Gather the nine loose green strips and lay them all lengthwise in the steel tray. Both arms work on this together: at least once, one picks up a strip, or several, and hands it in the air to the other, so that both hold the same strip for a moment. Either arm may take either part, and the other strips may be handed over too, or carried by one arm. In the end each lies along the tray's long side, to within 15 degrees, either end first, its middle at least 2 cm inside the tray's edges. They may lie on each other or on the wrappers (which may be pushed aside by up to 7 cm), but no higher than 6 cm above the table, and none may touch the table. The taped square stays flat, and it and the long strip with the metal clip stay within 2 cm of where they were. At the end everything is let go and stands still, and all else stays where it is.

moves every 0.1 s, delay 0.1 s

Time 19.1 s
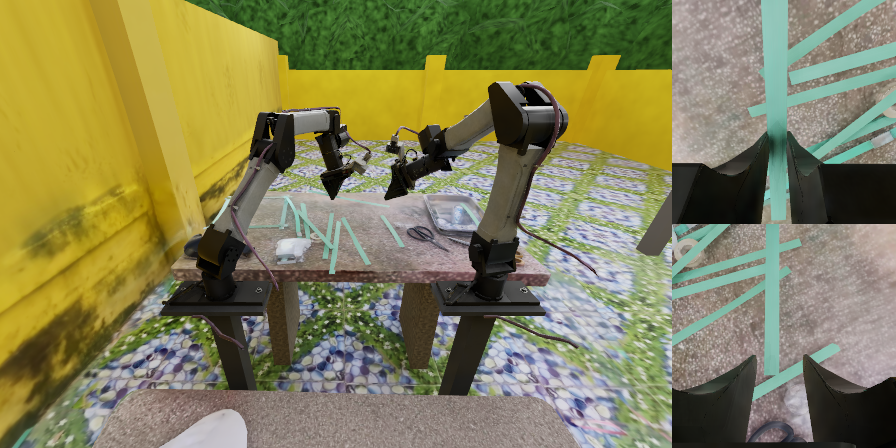C529 R542589459419552528534502594040 L501599473531594487466498406014

R498498493
R499499496
R499501498
hold
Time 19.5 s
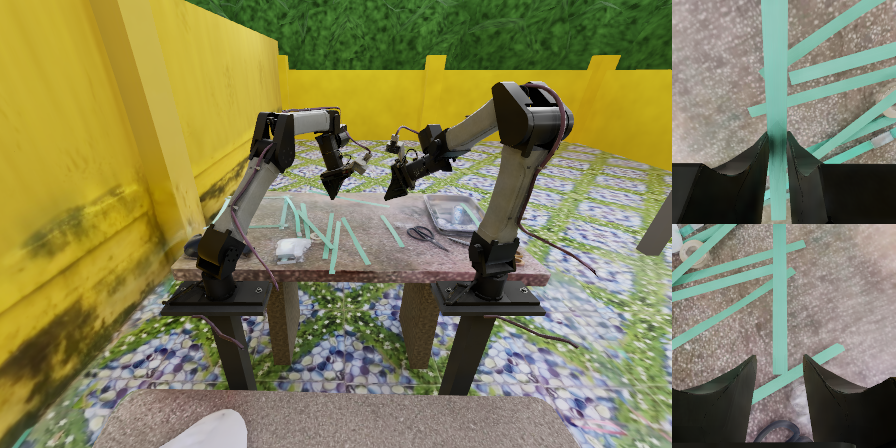C529 R541589458419552529535502594040 L501599473531594487466498406014

hold
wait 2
R497506501
R493513502
R490521502
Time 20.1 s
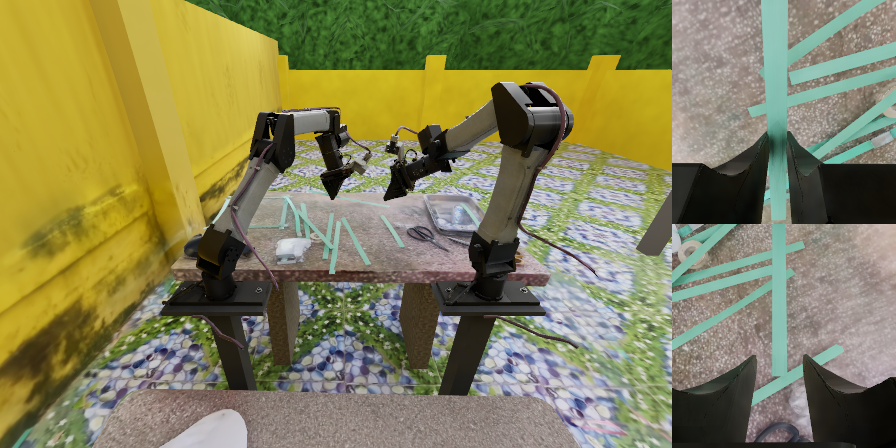C529 R540589458419551530535500594040 L501599473531594487466498406014

R488529503496499499500
R491532502494500499500
R494530501494500498500
R497521500495501499500
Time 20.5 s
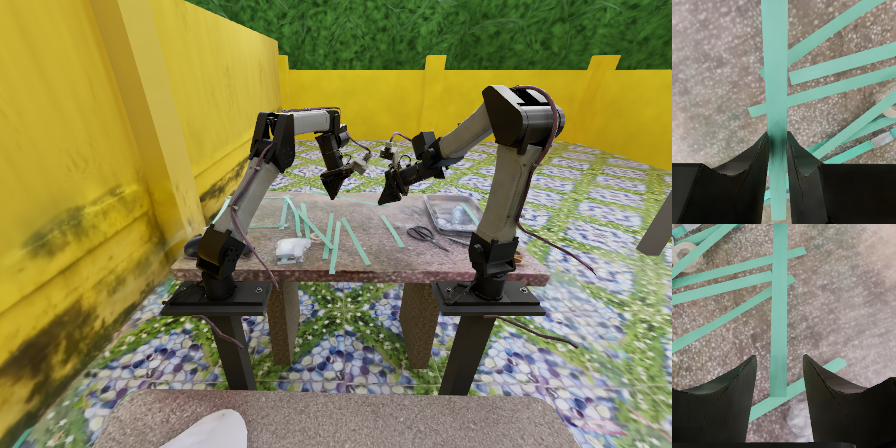C529 R536594459418550529533499594040 L501599473531594487466498406014

R499515500496501499500
R500513499496501499500
R500513499496500499500
R500512500496500499500
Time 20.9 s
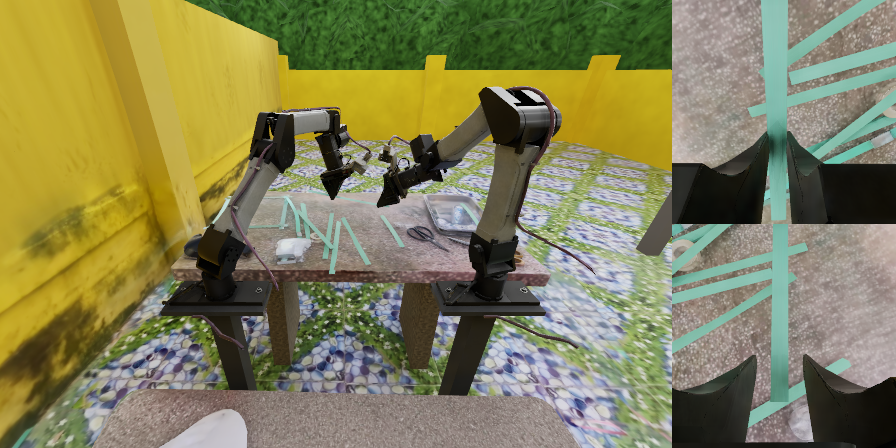C529 R536595459419550530534499594040 L501599473531594487466498406014

R500511500496500499500
R500508500
R500503500
hold
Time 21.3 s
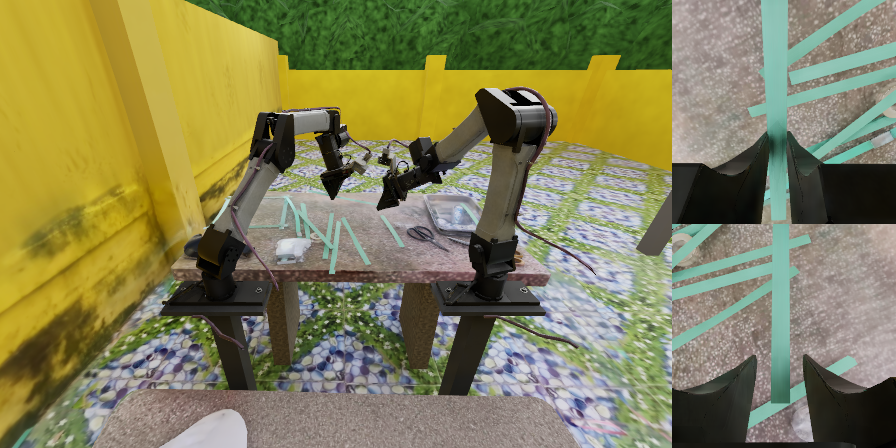C529 R536598459419551528534502594040 L501599473531594487466498406014

hold
hold
hold
R500499501501500500460
R500499502501500500460
